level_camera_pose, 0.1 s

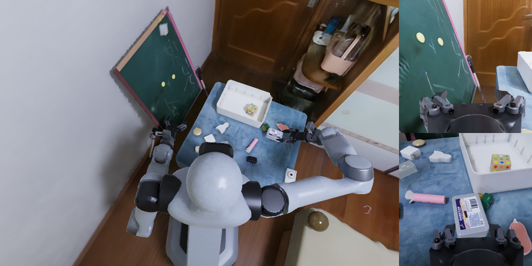R 500 1220 614, -58 72 38, 55 0 83, 63. L -120 1164 713, 23 28 93, 97 0 -23, 90. Camera 1289, 1 89 46, 100 -1 0
R625805404442572538555500583063 L470791428523528593597500477090

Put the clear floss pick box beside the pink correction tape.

R637812404443572539556500583022
